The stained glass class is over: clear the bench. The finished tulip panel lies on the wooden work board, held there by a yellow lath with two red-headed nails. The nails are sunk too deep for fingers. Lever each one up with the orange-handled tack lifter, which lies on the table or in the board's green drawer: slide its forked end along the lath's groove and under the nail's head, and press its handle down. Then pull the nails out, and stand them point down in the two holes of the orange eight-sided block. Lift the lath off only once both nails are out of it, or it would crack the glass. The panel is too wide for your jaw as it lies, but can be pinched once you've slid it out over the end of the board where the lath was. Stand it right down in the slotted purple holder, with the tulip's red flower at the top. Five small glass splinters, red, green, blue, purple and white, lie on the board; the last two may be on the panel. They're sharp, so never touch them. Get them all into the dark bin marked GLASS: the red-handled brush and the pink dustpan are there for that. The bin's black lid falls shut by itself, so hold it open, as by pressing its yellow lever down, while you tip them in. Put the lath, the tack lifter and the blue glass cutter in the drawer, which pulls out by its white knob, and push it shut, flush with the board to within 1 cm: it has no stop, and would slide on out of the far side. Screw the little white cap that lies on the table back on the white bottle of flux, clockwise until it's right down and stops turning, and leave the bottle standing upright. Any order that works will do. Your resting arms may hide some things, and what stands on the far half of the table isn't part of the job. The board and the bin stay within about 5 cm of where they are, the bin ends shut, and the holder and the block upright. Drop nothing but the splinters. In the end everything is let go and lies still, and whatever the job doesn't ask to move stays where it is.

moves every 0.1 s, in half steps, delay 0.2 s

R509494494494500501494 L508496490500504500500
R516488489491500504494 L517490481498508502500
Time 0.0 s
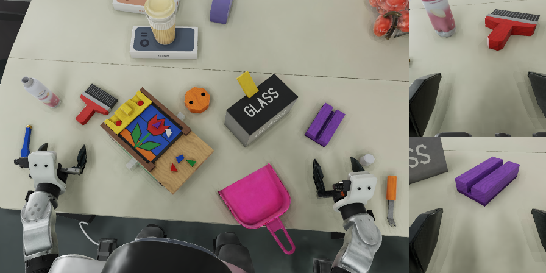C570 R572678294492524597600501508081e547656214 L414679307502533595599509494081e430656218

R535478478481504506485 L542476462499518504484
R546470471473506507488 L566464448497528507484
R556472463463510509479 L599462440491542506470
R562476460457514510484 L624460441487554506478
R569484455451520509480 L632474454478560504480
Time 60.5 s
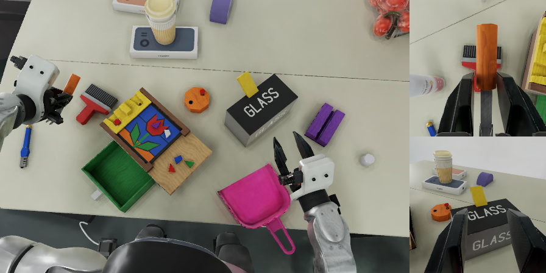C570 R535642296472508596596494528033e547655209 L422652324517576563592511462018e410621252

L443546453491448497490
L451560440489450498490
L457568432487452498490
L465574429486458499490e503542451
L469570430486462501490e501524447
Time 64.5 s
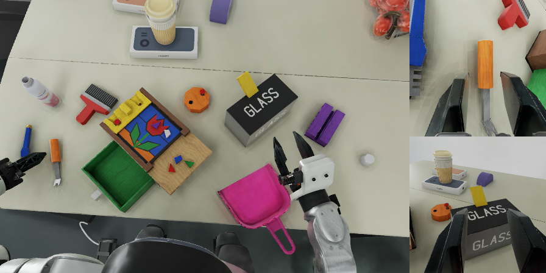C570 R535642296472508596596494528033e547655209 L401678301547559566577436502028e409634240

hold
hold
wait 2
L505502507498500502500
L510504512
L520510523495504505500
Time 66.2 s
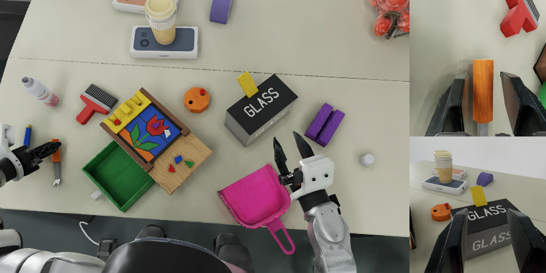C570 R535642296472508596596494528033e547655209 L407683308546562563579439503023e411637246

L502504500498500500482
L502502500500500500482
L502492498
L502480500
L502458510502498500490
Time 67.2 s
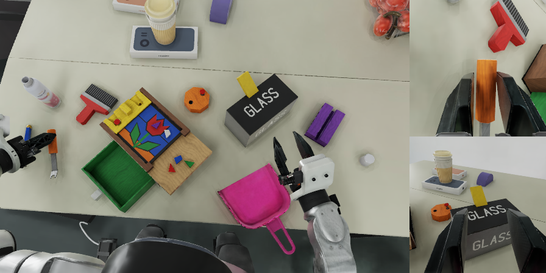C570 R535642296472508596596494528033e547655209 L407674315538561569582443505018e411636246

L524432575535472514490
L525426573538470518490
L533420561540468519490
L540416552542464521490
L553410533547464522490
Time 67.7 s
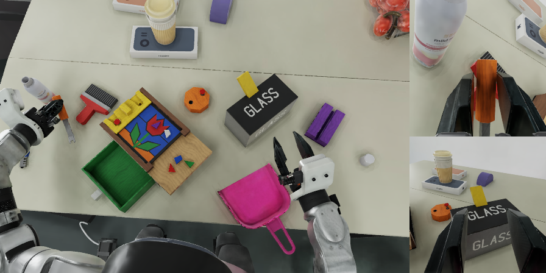C570 R535642296472508596596494528033e547655209 L412665330517549586586451512018e417645247

L558408520547462524490
L563420499543466523490
L562430485538470522490
L547460479525484516490
L532486484514494510490
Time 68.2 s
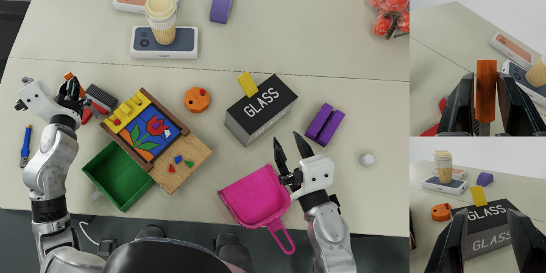C570 R535642296472508596596494528033e547655209 L425650334484520597588459524018e430657247

L517496493507500503490e517510491
L512494498e514508498
L510492500
L508490501
L508490501
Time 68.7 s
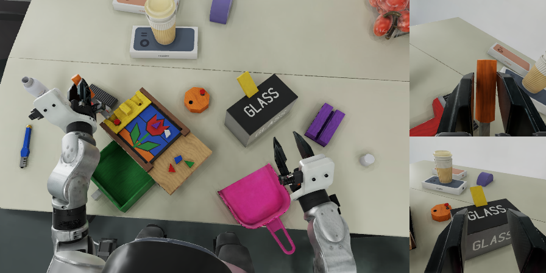C570 R535642296472508596596494528033e547655209 L428649332479516597589461525018e434661244

L508490501
L506492501
L504496501
hold
hold
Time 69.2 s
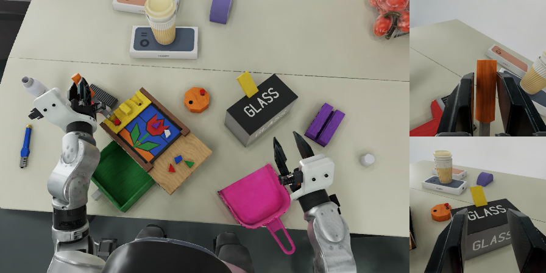C570 R535642296472508596596494528033e547655209 L429648332480514597589461524018e435661244

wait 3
L500504498500496498490
L497510496499494496490
L495514497499494496490
L495518497499494496490
L495516497
L498512498
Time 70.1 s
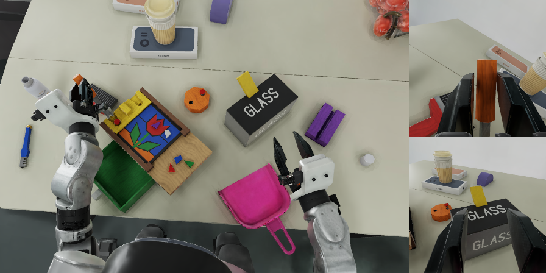C570 R535642296472508596596494528033e547655209 L429649331478514597587459526018e436661244

L501508496
L504508491
L510508486495500497490
L515506483
L516508485495500497490
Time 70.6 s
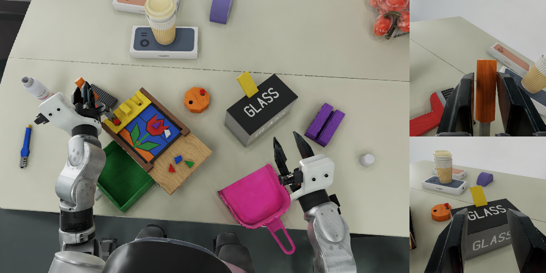C570 R535642296472508596596494528033e547655209 L430651331477515596587458527018e437662243

L514508487
L509506492
L505506495
L500510498493500493490
L496512501488502490490
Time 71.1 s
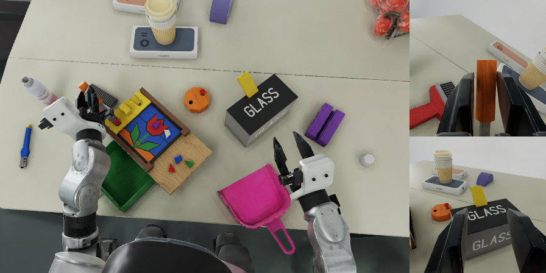C570 R535642296472508596596494528033e547655209 L432651328477516596586457528018e438663242

L489520506480502479490
L486526511473500474490
L482536511468500467490
L484536511465500466490
L485536509467502463490
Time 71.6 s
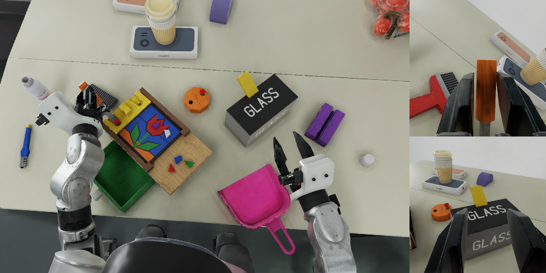C570 R535642296472508596596494528033e547655209 L430655330481533593580450534018e437661247

L487536508467500463490
L489534508469500463490
L491532508469500465490
L494528503475500472490
L496524501482500477490
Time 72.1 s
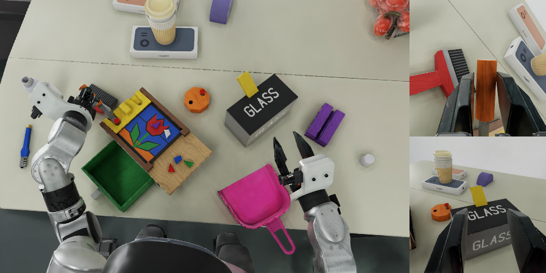C570 R535642296472508596596494528033e547655209 L428662332491555583567442546018e436658254

L500514500490502488490
L500508500495502493490
L502504498
L502504498
L502504498
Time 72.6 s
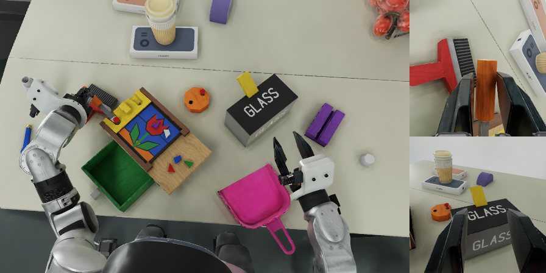C570 R535642296472508596596494528033e547655209 L427665332498563577560439551018e435655258

hold
hold
hold
hold
L502498500503500506490
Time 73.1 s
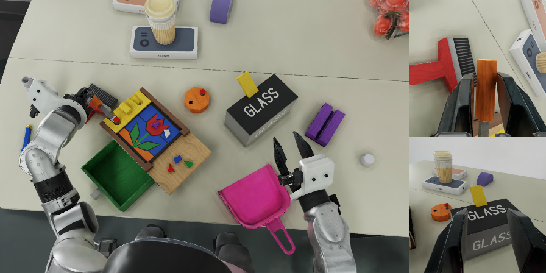C570 R535642296472508596596494528033e547655209 L428665332498564577560439552018e435655258

L502492500508502509490
L502482500518502521490
L502472500525502528490
L497464505530500533490
L492460512531500535490
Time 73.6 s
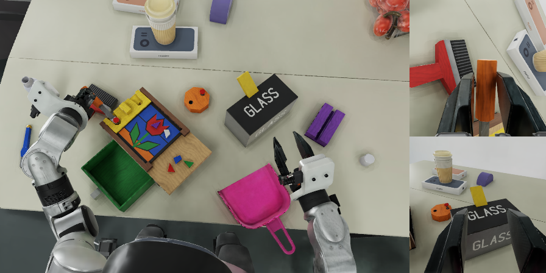C570 R535642296472508596596494528033e547655209 L428663332495557582566440545018e435657255

L483456517532498533490
L477452520532498531490
L487440508533510535490
L501432494531522539490
L520434476527540538490
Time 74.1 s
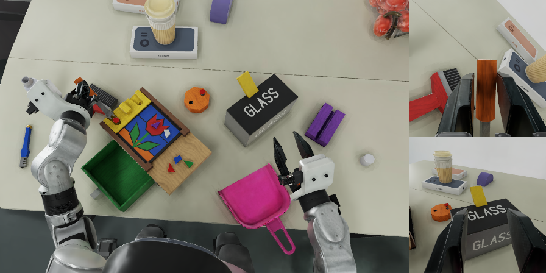C570 R535642296472508596596494528033e547655209 L426656334487538591578448533018e433658251

L531440468523550537490
L534452463519556535490
L534456461516558534490
L531464460516556534490
L527468459516556534490
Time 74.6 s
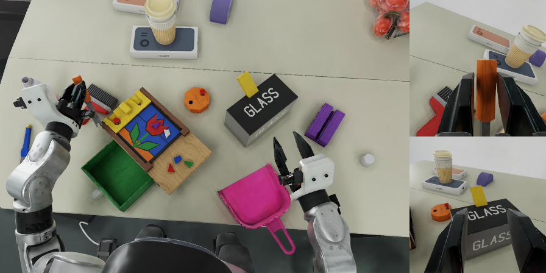C570 R535642296472508596596494528033e547655209 L432645328516522596595472491018e422652242

L525470459519554535490
L522470462521554535490
L519480460519554535490
L517484460519554535490
L517490458519554537490
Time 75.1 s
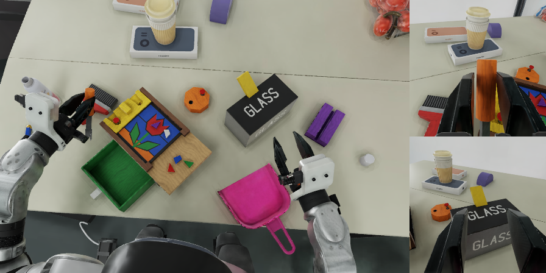C570 R535642296472508596596494528033e547655209 L440642319549522584587495451018e414644236

L517494458519554537490
L517502458519556537490
L517508458519556537490
L517514456517554538490
L517518456517554538490
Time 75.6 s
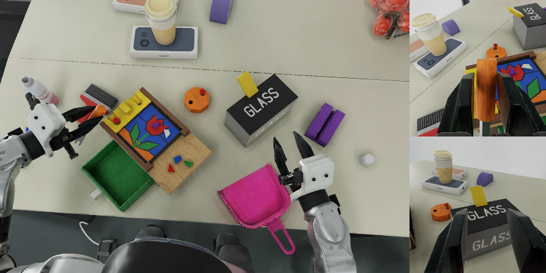C570 R535642296472508596596494528033e547655209 L447641310575530559555521419018e410638236

L517522456517556538490
L517526456517556538490
L515532457515556538490
L515536457515556538490
L515542457515556538490
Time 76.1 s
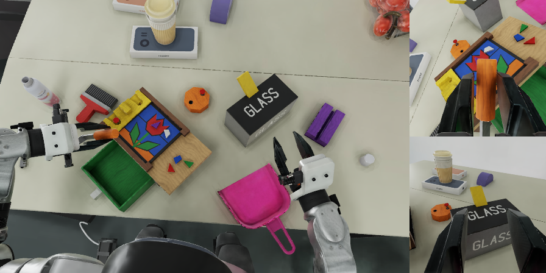C570 R535642296472508596596494528033e547655209 L454647298584549524503540408018e410635241

L515546457515556538490e496470523
L513552457515556538490e496468525
L513558457515556538490
L514556463514550530490
L510552466512546530490
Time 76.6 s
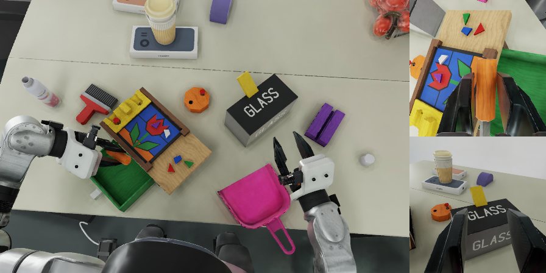C570 R535642296472508596596494528033e547655209 L458656289573568497457542420018e410631247

L506538475508534521490e503486518
L501526484507522515490e499476514
L497512494505510507490
L500504500504504501490
L499498506
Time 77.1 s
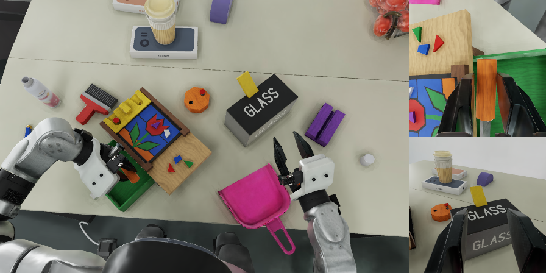C570 R535642296472508596596494528033e547655209 L461666282557580482430536438018e411630252

L499496508
L497494509
L499494506
L499496504
L499498504
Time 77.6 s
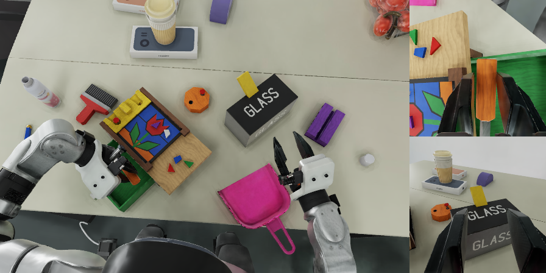C570 R535642296472508596596494528033e547655209 L461666282557580483429537440018e411630252

hold
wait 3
L500510498
L500518498
L502536498
L501546496e502508502
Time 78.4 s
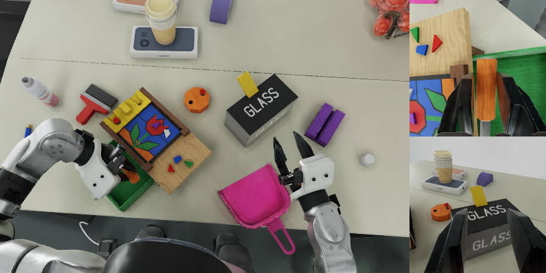C570 R535642296472508596596494528033e547655209 L461666282557581484430538440018e411630252

L499538496e501500504
L499532496
L502528498
L502528498
L502524498
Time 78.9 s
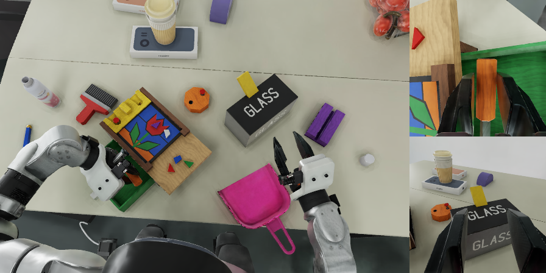C570 R535642296472508596596494528033e547655209 L461674282557581484430538440018e412632252

L502520498
L502518498
L502518498
L502518498
L502512498
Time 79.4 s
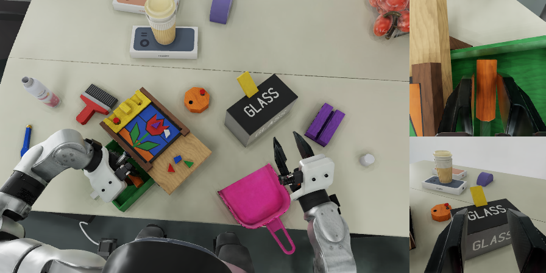C570 R535642296472508596596494528033e547655209 L461678282557581484430538440018e413634252

L502506498
L504502497
L504502497
L506502497
L506502497
